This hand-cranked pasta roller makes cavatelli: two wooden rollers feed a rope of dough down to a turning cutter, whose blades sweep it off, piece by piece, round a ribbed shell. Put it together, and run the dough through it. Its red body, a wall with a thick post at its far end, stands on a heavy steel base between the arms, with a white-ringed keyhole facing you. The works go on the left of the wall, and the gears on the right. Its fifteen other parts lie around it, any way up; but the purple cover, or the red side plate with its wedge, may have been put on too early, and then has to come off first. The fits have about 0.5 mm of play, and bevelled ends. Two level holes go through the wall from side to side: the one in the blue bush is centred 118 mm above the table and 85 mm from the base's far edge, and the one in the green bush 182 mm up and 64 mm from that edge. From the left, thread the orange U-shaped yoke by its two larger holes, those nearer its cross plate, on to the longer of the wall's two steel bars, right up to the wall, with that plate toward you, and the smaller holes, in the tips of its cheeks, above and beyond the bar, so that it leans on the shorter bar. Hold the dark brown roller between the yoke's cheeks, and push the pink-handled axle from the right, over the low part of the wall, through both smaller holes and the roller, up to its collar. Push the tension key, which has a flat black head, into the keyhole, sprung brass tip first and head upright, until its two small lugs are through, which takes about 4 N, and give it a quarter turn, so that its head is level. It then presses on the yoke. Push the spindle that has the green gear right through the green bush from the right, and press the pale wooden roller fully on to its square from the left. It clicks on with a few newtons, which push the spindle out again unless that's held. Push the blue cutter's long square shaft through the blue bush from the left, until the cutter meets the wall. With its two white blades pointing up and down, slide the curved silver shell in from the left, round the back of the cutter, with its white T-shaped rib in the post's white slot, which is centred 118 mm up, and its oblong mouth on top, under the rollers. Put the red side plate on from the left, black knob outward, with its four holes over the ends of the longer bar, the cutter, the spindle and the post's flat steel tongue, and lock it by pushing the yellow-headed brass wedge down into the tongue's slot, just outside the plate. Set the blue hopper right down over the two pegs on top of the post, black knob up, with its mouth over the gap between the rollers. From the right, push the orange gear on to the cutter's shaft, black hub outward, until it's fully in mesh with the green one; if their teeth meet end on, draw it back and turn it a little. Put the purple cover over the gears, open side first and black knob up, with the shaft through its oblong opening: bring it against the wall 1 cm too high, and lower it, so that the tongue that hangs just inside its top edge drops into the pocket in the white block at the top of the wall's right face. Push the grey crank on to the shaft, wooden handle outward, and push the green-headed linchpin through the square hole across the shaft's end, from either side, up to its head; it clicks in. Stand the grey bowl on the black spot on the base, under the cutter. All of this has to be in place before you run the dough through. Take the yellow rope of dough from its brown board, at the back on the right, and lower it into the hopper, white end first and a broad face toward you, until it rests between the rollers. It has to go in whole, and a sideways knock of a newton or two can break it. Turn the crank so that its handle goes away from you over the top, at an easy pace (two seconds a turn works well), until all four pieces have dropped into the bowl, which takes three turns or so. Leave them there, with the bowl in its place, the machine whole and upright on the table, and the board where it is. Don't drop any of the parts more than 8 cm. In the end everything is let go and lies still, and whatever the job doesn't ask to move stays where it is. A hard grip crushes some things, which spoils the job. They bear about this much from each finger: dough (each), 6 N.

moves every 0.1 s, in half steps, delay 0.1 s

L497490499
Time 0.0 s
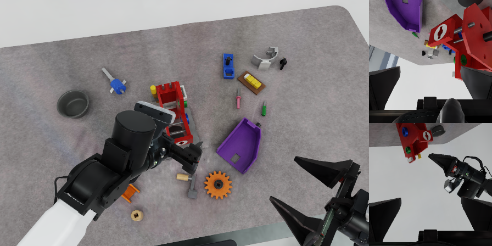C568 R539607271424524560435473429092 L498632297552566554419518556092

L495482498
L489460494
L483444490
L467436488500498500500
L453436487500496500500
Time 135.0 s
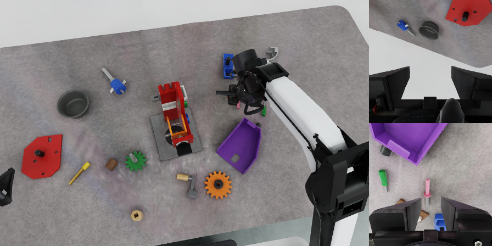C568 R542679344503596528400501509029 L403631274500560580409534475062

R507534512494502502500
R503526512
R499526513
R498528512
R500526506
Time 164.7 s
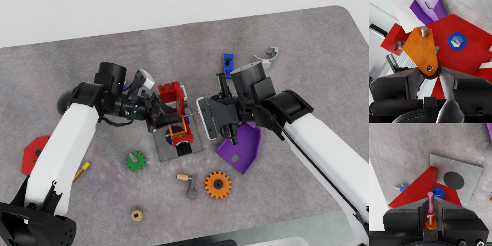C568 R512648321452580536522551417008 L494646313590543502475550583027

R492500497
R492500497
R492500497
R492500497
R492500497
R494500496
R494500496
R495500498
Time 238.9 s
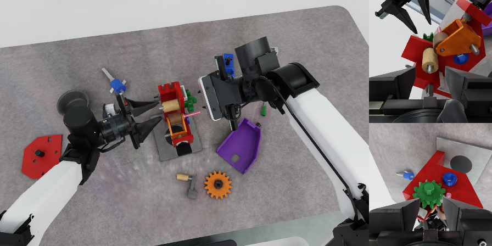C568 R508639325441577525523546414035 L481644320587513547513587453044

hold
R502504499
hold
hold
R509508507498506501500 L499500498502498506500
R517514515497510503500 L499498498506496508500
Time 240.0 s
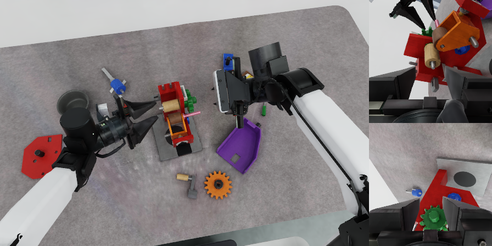C568 R520649333445577533500540408035 L478643320577524559500593463044

R536520539494540511506 L461532525511474537505
R532518536495540513508 L457536531509474537505
R532518536495540513505 L454536534507474538500
R531516537495542513507 L451536538505474539500
R531514539495542513505 L450536542505474539500
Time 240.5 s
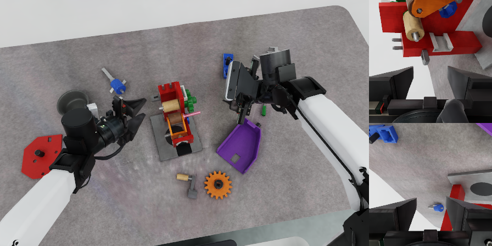C568 R528655340451576543471533410045 L470650325558538573481592467051

R531518539495542513506 L449538543505474537505
R533520538494540511500 L449540543503474538505
R538518540495542513505 L449540545501472539505
R540518540495542513500 L449540545499472539500
R543520541496542512500 L450540542498474538500
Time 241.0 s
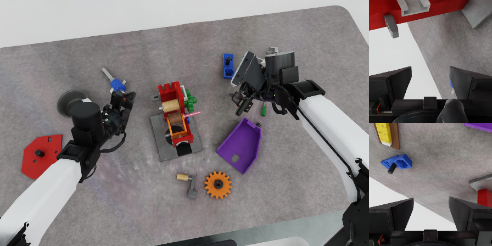C568 R537661349462575554439523424054 L458661336526550583460583462058

R545520540496542512500 L450542540496474538500
R547520541498542512500 L456542540495474539500
R552520541498542512500 L460542538495474539500
R555520540500542511500 L465544536495476539500
R559520538501542513500 L468544533493476540500
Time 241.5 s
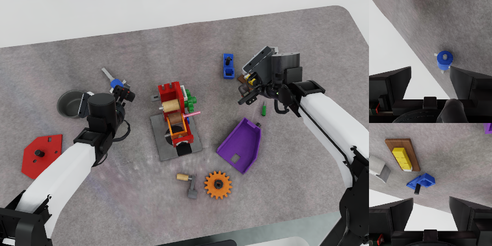C568 R549668356475575561416514448055 L449671346495556583445567451058

R561518537503542512500 L475542528492476538500
R565522536501542513500 L480538524493478535500
R565522531502540510500 L485530515494482526500
R562518529502536510500 L488518507495488519500
R547510524505528507500 L491510504498492512500
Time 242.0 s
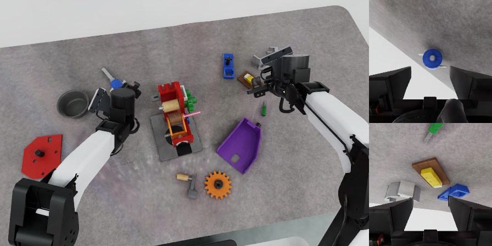C568 R562674362487575565404507473055 L446679351473556578438552441058

R536506520504524505500 L494506502499494507500
R531504517504520505500 L496504502500496504500
R530504516504516505500
R528502515505514502500 L497504499
R522500512505512502500 L497504499
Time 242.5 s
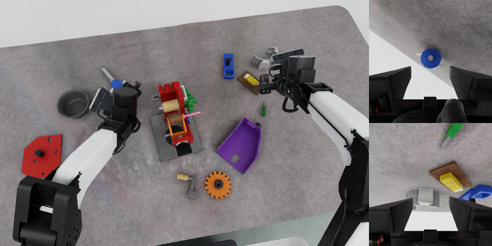C568 R572677365495575566401503490055 L445680352470556577437549440058

R515500511504510500500 L497502499
R513500510504510500500
R517500510503510501500
R519500509503510503500
R516500508504508500500
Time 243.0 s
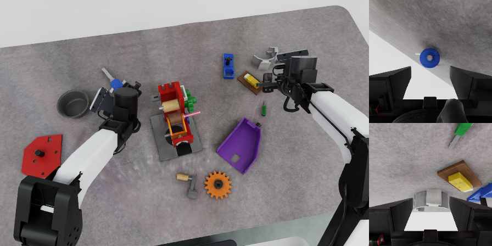C568 R574678366498574567400501496055 L445680352468555577437549439058

R510498509504506500500
R505498507
R502496506
R502496506
R502496506
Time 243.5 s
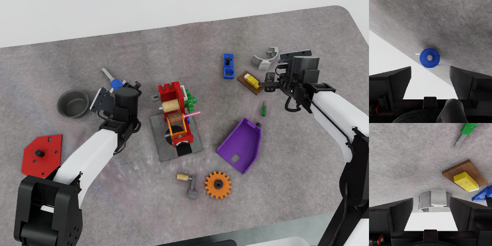C568 R576679366499574567400501498055 L445680352468555577437549439058

R502498504
hold
hold
hold
L498504505
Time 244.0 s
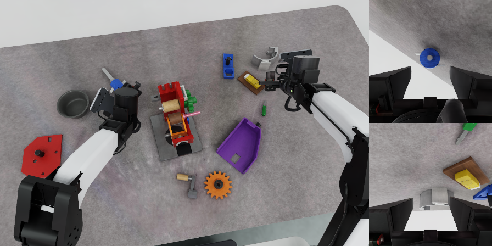C568 R576678367500573568400501499055 L445680352468555577438549439058

L496508510
L491514521
L487514527
L490510522
L494510518
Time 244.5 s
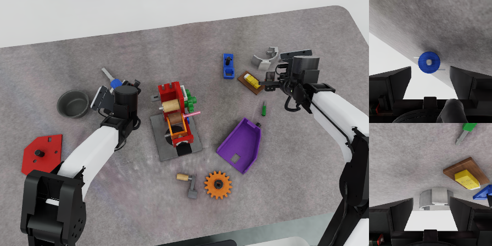C568 R576678367500573568400501499055 L443683356467555577438549438058

L496508517
L495512513
L496510510
L496508510
L496508512
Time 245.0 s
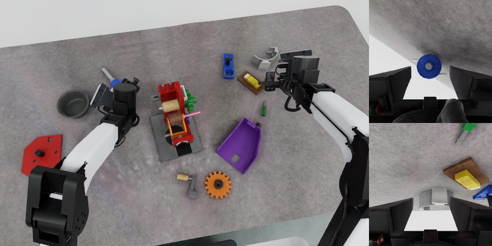C568 R576678367500573568400501499055 L442685359467555577438549439058

L498508510
L498508505
L498506505
L500504504
hold
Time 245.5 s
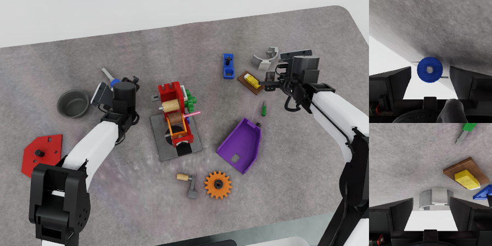C568 R576678367500573568400501499055 L441686361467555577438549439058

hold
hold
hold
hold
hold
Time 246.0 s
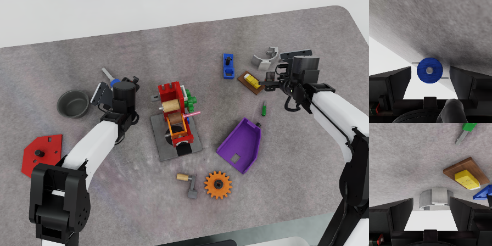C568 R576678367500573568400501499055 L441686361468555577438549439058

hold
L500500500500500500460
L500500500500500500460
L500500500500500500460
L500500500500500500463
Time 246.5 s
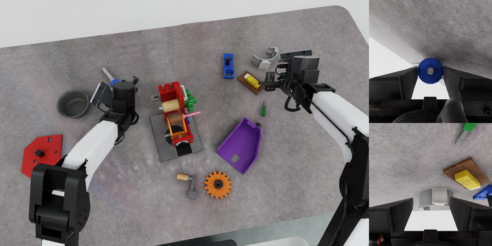C568 R576678367500573568400501499055 L441686361468555577438549439038

L500500500500500500463
L500500500500500500463
L500492500
L498484501
L502468499
L504450498502504499490
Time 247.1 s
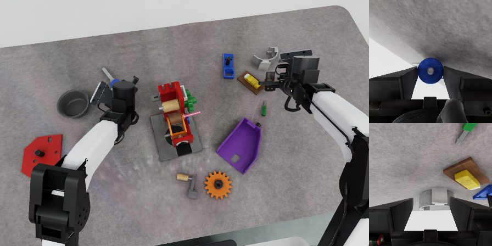C568 R576678367500573568400501499055 L441686360468557576437547438038

L512434497508514499490
L520430496513524499490
L527436491513532501490
L531438487516538502490
L536434483517540504490
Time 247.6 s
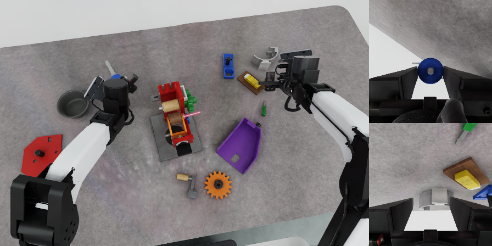C568 R576678367500573568400501499055 L446674357484553583427551454038

L538430482518540506490
L537428480518540506490
L536430478516542506490
L536432477516542508490
L537432474516542508490
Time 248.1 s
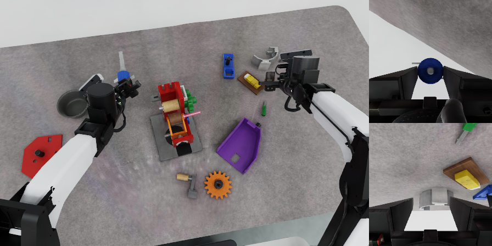C568 R576678367500573568400501499055 L454661351510546588415550484038

L538432471518540508490
L536432468518540508490
L536434468518540508490
L534434467520542507490
L532438463521542509490
